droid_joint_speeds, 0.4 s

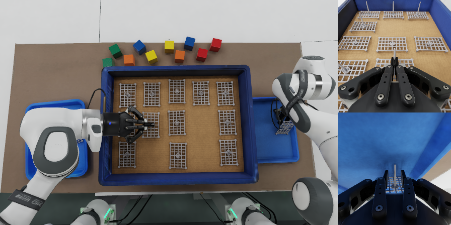R joints -4 36 -12 -89 -10 85 -15, 484 -582 25, -66 -10 -75, 6 -99 8, 30. L joints -47 -11 24 -128 -66 121 105, 470 71 277, 0 -87 -50, -100 0 1, 4. Camera 442 4 868, 12 0 -99, -1 -100 0

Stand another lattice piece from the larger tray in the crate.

[0.00, 0.00, 0.00, 0.00, 0.00, 0.00, 0.00, 0.65, 0.01, 0.00, 0.00, 0.00, 0.00, 0.00, 0.00, 1.00]
